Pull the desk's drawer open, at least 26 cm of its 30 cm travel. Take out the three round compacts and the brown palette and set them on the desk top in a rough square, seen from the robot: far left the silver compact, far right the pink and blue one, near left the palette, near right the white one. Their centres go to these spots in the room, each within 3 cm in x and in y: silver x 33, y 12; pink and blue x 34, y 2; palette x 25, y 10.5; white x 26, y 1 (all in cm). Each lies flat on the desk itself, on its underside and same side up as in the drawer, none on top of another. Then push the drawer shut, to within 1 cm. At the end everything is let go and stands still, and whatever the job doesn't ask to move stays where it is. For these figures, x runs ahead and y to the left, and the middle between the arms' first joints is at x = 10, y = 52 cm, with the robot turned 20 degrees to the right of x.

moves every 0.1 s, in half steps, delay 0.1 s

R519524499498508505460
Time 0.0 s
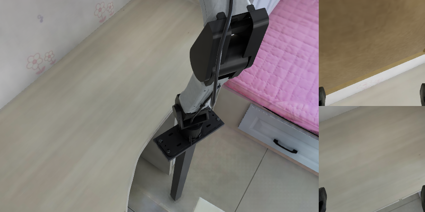C559 R495602403473586544584499554098 L367603317452553570583501556098

R540550499494514513460
R569582494492524523460
R581596487491528532464
R583606481491528536477
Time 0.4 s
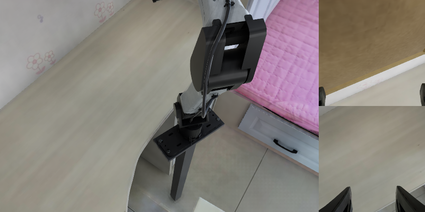C559 R507616403475586545592507539029 L367603317452553570583501556098

R578608484492524538494
R573608488492522540500
R572606490495522541500
R571606493497522540500
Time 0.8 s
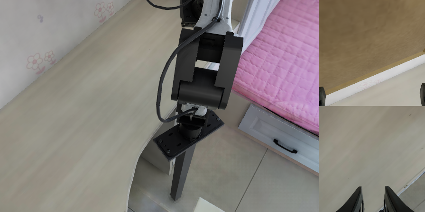C559 R525637401470584545595526515023 L367603317452553570583501556098

R570610497497522540500
R570614497497522540500
R570614497499524539500
R569614500498526538500
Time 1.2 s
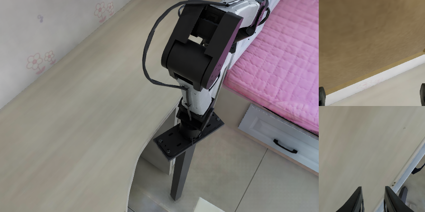C559 R541659400463580546589544495023 L367603317452553570583501556098

R567616501498528538500
R564618502498530538500
R560622504496532538500
R551626508496534538500
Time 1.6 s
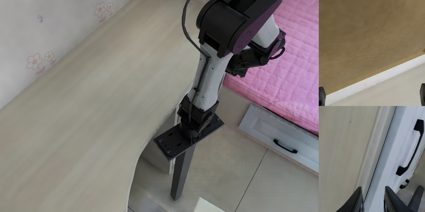C559 R554682399458576550578558477023 L367603317452553570583501556098

R548628511494536539500
R535606518496534534500
R526584526499530529500
R517540526501520519500
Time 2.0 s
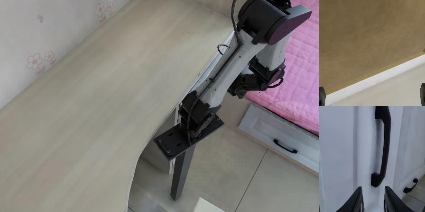C559 R559704399455572553562568461023 L367603317452553570583501556098

R513510521503514512500
R515492520507508506500
R514490518508506503500
R513492516507504501500
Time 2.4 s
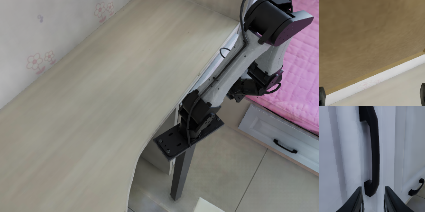C559 R559707400454570554557570457023 L367603317452553570583501556098

R513492516507502501500
R512494513507502501500
R505496507
hold
